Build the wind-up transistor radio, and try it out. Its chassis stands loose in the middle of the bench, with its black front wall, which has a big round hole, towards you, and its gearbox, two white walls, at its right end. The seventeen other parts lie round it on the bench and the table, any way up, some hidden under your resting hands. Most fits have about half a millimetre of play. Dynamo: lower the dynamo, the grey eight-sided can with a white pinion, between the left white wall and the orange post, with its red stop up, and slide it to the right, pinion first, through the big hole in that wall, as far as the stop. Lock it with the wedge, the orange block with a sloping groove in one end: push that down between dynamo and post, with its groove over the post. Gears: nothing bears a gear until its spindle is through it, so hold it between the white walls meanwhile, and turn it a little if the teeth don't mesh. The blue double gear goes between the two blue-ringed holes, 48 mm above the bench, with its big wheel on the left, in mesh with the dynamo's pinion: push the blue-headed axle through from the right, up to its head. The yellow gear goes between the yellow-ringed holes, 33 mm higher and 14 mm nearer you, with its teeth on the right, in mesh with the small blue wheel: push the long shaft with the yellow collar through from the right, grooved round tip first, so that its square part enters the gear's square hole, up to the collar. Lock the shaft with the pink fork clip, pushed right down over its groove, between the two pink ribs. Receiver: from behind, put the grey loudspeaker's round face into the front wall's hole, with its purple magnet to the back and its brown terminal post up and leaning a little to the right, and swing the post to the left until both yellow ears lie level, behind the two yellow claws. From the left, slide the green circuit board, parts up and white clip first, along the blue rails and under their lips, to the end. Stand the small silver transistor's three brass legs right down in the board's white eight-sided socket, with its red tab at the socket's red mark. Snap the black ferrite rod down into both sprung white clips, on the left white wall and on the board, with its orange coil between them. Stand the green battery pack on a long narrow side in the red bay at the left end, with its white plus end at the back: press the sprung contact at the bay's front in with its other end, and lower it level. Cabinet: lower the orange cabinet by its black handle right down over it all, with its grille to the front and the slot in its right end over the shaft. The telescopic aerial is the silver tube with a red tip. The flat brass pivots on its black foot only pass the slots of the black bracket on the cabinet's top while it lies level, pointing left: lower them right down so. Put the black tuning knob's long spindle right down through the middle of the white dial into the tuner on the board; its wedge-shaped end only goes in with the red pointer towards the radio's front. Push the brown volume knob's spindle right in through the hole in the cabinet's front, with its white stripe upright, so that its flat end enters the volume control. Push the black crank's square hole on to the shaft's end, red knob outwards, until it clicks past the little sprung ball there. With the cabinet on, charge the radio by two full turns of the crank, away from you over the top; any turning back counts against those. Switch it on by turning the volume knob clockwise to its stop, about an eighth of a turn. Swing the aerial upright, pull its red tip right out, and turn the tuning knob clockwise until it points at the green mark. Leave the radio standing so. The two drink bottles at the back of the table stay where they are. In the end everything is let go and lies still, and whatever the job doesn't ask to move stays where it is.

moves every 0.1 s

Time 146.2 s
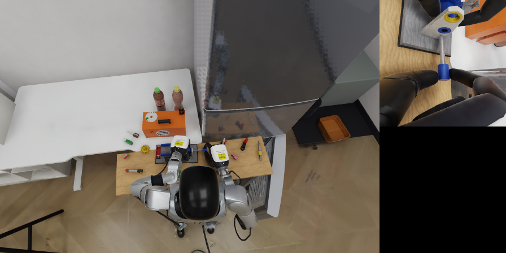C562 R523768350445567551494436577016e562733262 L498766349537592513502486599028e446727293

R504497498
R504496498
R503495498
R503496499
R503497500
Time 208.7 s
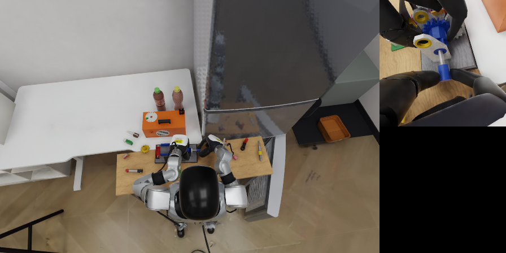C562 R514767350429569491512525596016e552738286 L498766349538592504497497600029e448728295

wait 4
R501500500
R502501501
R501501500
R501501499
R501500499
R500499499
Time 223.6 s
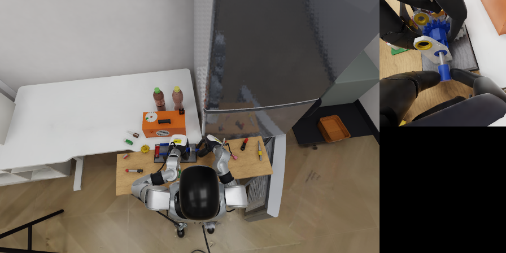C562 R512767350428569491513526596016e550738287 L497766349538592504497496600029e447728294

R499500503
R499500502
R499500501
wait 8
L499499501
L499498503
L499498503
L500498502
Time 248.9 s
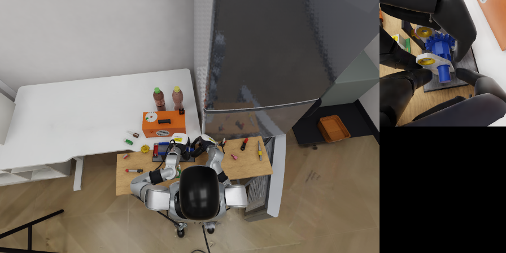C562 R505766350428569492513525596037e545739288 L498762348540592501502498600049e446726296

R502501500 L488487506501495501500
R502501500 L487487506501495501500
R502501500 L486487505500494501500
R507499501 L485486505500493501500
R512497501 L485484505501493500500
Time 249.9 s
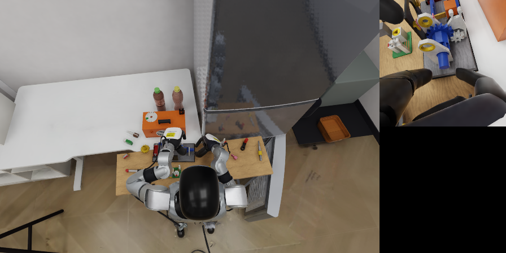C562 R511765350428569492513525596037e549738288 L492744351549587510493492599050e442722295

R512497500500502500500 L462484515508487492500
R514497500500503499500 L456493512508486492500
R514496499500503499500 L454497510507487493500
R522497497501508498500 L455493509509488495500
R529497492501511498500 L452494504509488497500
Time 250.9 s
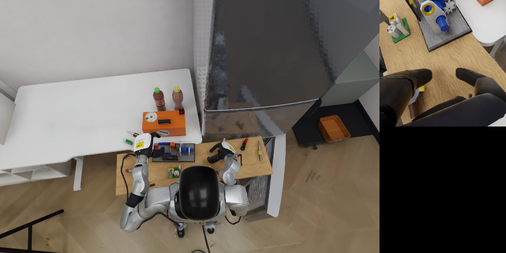C562 R530763341431572509536524590037e555738274 L461740349555571544464473589050e441723258

R531494493503512497500 L462495493504492501500
R536496491502513496500 L460496488504491500500
R543497485502516496500 L452497483504489500500
R533496492502512497500 L463497489503492500500
R533496493503512497500 L464495488503492500500
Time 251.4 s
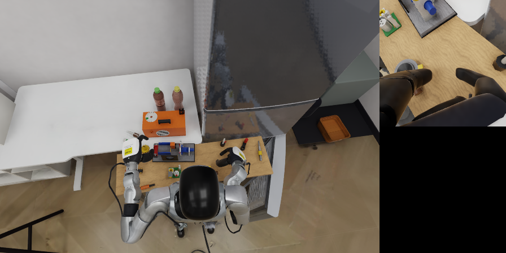C562 R542762337436573522552520583037e556737266 L449737344550568554457464583050e444720249

R535497492502512497500 L462494484504491500500
R542498488502515496500 L455493479504489501500
R533497493502511497500e495497487 L463494484503491501500
R533497494502511497500 L464492483504492501500
R537497494501512496500 L462491480505491501500
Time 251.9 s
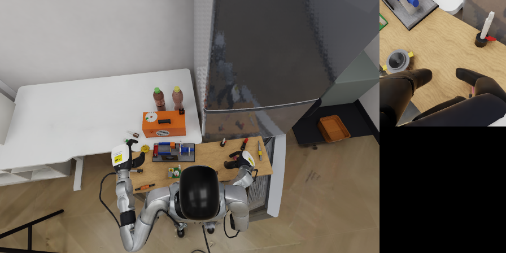C562 R554761334442574534565517574037e554735260 L437733338543564564451456576050e448717242

R543498491501515496500 L457488475506489502500
R534498493501512497500 L464490481505491501500
R536498493501513497500 L465488480506491503500
R541498494501515496500 L463487477507490504500
R546499493501517496500e496502502 L460485473508489505500
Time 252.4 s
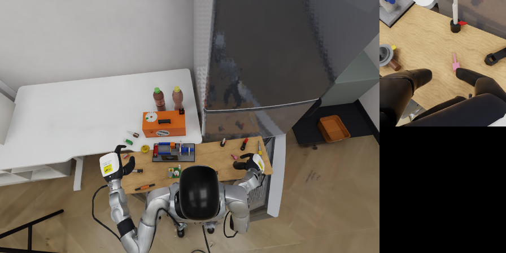C562 R567760333451574546578513561037e554735259 L427728330532557575448445565050e453716237

R548501495501519496500e496504506 L464487475509489507500
R550501496501519495500 L469489478510490508500
R546501496500517495500 L474494481509490508500
R547502498500519495500 L482498490504494506500
R548502501500520495500 L488501496501496503500
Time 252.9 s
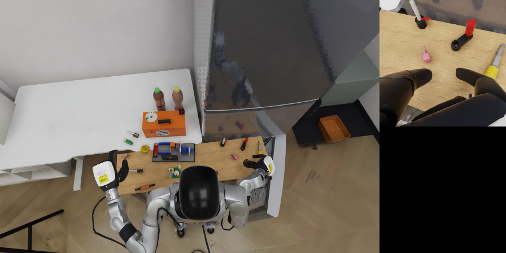C562 R582760335465573558590509542037e553737264 L421724324521549585451431552050e458717236

R544502500500518495500 L489502499499497501500
R544504501499519495500 L488502497499496500500
R543505504500520496500 L488503496498496499500
R537505502500517496500 L487503495498496498500
R531508500499516496500 L487502495498496498500
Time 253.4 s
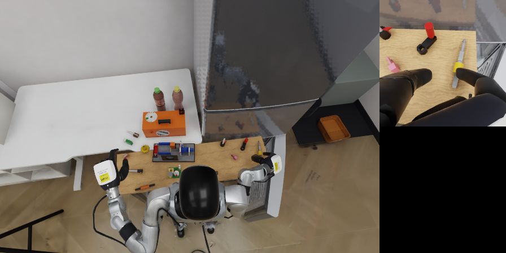C562 R595761341482572567598505520037e553739274 L422725325520549585453429553050e458718237

R526509502499514496500 L487502495498496498500
R521508503499512497500 L487502495498496498500
R518509501499510497500 L489500495499496498500
R514509501499509497500 L492501496
R510507501499506498500 L495500498
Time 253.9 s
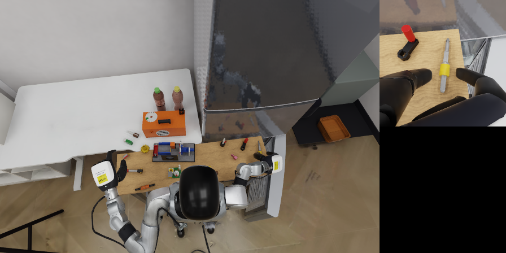C562 R600765344494572569600503506037e550739281 L419725324518550585450431552050e457717236

R509505500499504498500 L498500499
R507505500499504498500
R506504500500503498500
R503504500499502499500
R501503500500501500500
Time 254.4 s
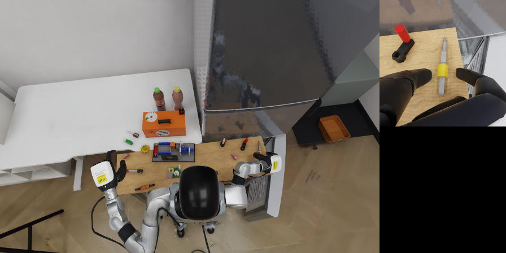C562 R600767345496572570600503502037e548739283 L419725324518550585450431552050e457717236

R498504500500501501500
R499503499
R502500499
R504498499
R504498499
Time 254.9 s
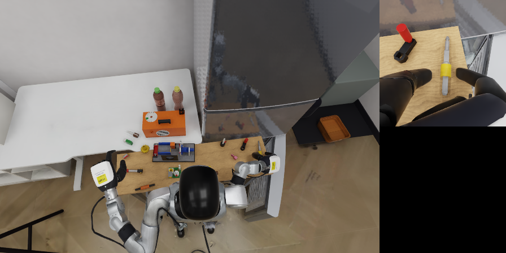C562 R599768345495571570600505502037e547740283 L419725324518551584450431552050e457717236

R504498499
R503499499
R502500499
R502500499
hold
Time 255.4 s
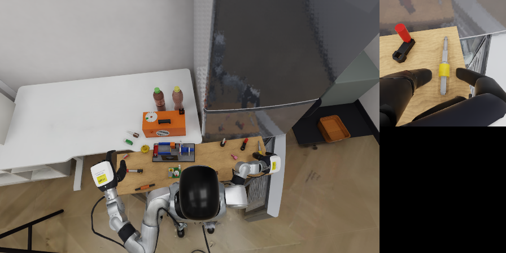C562 R600768345496572570600504501037e547740283 L419725324518551584450431552050e457717236

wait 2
R499506502499499501496
R499511504
R499513505
R498512506
R497510506
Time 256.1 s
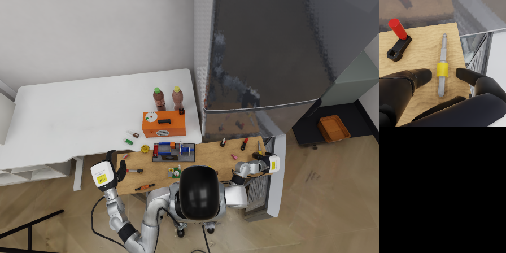C562 R600772346496573569600504502037e546739284 L419725324518550584450431552050e457717236

R496510506
R496507505
R497507504
R498508503
R497507503
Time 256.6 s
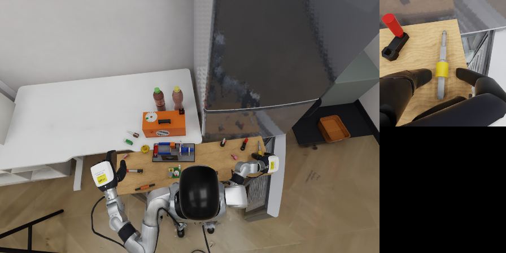C562 R600775347496573568600504502037e546739285 L419725324518550584450431552050e457717236

R497505503
R497502503
R497501503
R497500503
R497500503
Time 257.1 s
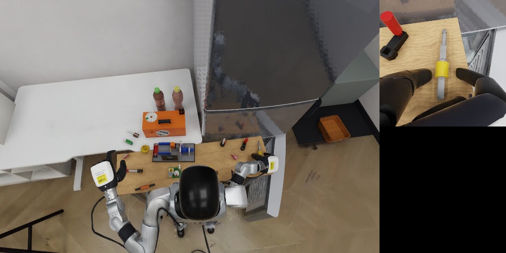C562 R600776347495573569600505502037e545739285 L419725324518551584450431552050e457717236

R497500502
R498500501
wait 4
R500500500
hold
R500501500
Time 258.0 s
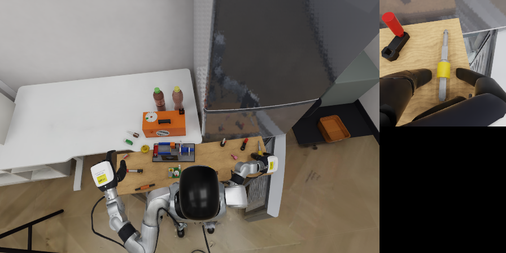C562 R599776347495572569600505502037e545739285 L419725324518551584450431552050e457717236

R500501500
R500502500
R500503500
R499503500
R499503500
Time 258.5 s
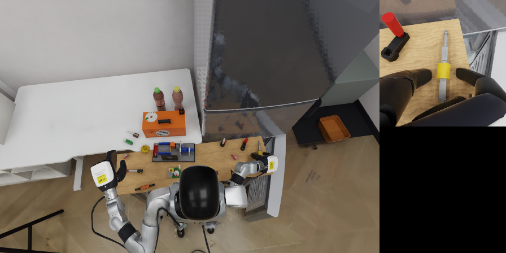C562 R599776348495572569600505502037e545739285 L419725324518551584450431552050e457717236

R499503500
R500503500
R499503500
R500500500
hold
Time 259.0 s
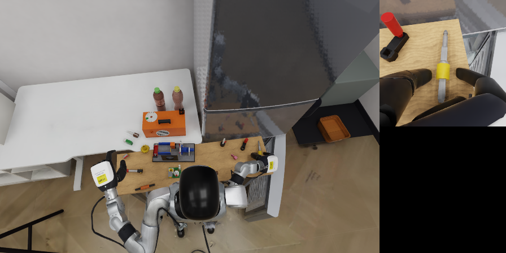C562 R600776348495572569600504502037e545739285 L419725324518551584450431552050e457717236

hold
hold
hold
R500501499500501499491
R500501498500501499491
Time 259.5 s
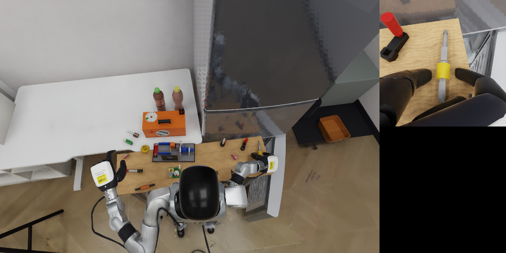C562 R600776348495572569600505502035e545739285 L419725324518551584450431552050e457717236

R501501498
hold
hold
hold
R500500500500500500472
R500500500501500500472
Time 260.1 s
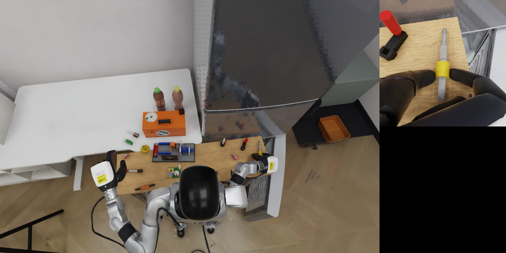C562 R600777347496572569600504501019e545739285 L419725324518551584450431552051e457717236

R500500500500500500486
R500500501501499500486
R499500500500500500486
hold
hold
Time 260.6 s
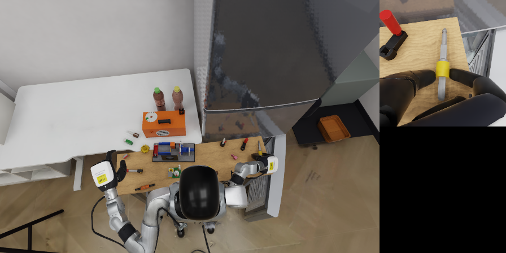C562 R600777347496572569600504501019e545740285 L419725324518551584450431552051e457717236

hold
R500497500 L500495501497502504484
R500494500 L501489503494503509484
R500491500 L503491507491505514494
R501488500 L505495511490505516500
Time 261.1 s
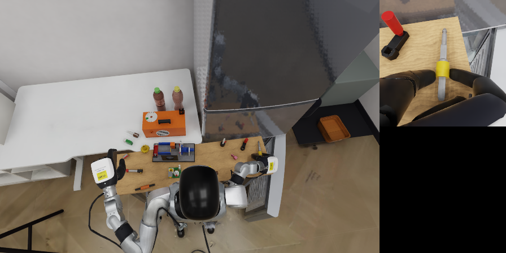C562 R599776346496572569600505501019e545740285 L420723325516559579460431560041e454714236

R502487500 L506505514488506518500
R502487499 L507511515487505519500
R502488499 L508515517487506519500
R503488498 L510518518487506519500
R503488498 L512522520487506519500
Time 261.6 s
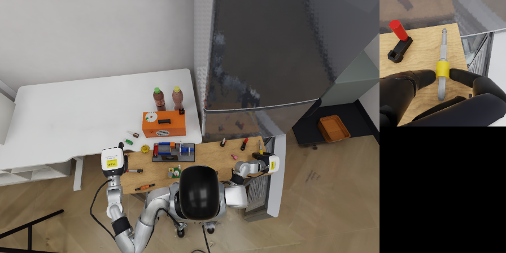C562 R600771346496572569600505501019e546739285 L424728332505576564485437576041e448713239

R502488498 L512523520487506519500
R502488498 L512524521487506519500
R502489498 L512524522488506520500
R502488498 L512525522488506520500
R502487498 L512526522488506520500
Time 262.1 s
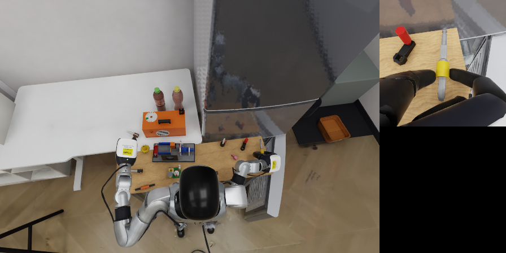C562 R599767346495572570600505501019e548739285 L430737342489586549510452587041e441716248

R502486497499501498490 L512526521488505520500
R502486497499501497490 L511526521488505520500
R501483497499499495490 L509527521488505520500
R500479497499497492490 L508527521488506520500
R498473497498494487490e497501492 L505530519487505520500
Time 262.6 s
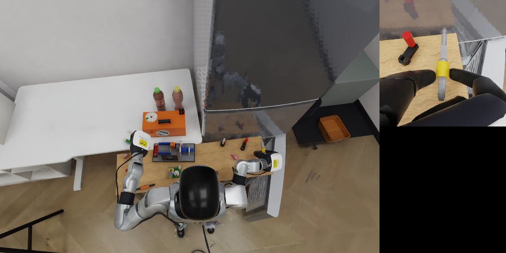C562 R599761345497573569600501503019e551739284 L435747351472588537528470591041e436719260

R495470497498492483490e493502489 L504531517487505521500
R494469497498490479490 L501532515487505521500
R494469498499488478490 L498533513488505520500
R491472500500488480490 L499529502490504512500
R492474501501489481490 L501524493491502505500
